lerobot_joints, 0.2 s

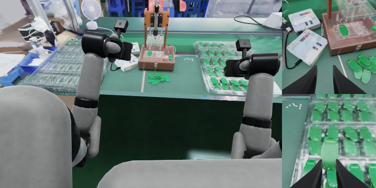R joints -1 8 18 -133 -15 81 -29, 578 -329 92, 77 -7 -63, -9 -100 0, 20. L joints -14 11 -3 -129 18 80 -5, 621 126 167, 79 -27 -55, -33 -94 -1, 23. Torso joints 560. Base. Camera 63 60 483, 69 1 -72, -1 -100 -3
{"right_j1.pos": -0.7, "right_j2.pos": 7.6, "right_j3.pos": 17.9, "right_j4.pos": -132.9, "right_j5.pos": -14.6, "right_j6.pos": 81.4, "right_j7.pos": -29.1, "right_grip.pos": 22, "left_j1.pos": -13.8, "left_j2.pos": 11.5, "left_j3.pos": -2.8, "left_j4.pos": -129.0, "left_j5.pos": 18.0, "left_j6.pos": 79.6, "left_j7.pos": -4.7, "left_grip.pos": 26, "t1.pos": 560.0, "forward.pos": 0.0, "left.pos": 0.0, "turn_left.pos": 0.0}

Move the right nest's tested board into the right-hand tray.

{"right_j1.pos": 1.2, "right_j2.pos": 13.7, "right_j3.pos": 25.6, "right_j4.pos": -133.0, "right_j5.pos": -12.2, "right_j6.pos": 81.3, "right_j7.pos": -35.2, "right_grip.pos": 16, "left_j1.pos": -13.5, "left_j2.pos": -1.4, "left_j3.pos": -9.3, "left_j4.pos": -123.2, "left_j5.pos": 12.1, "left_j6.pos": 80.3, "left_j7.pos": 6.9, "left_grip.pos": 27, "t1.pos": 560.0, "forward.pos": 0.0, "left.pos": 0.0, "turn_left.pos": 0.0}
